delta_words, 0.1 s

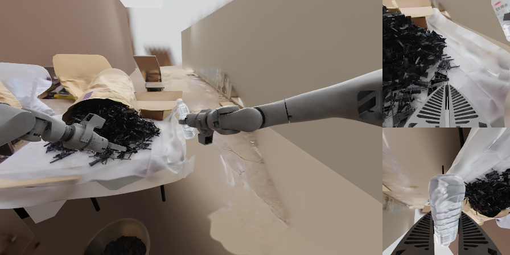R -28 323 706, -42 37 83, -90 -5 -44, 60. L -327 416 601, 37 69 62, 88 -5 -47, 4. Base. Camera 490, 0 46 89, 100 1 0

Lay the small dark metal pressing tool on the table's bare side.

R right 0 close 11 L left 56 up 3 near 3 tipnear 1 ccw 8 tipright 1 close 3 B500500500
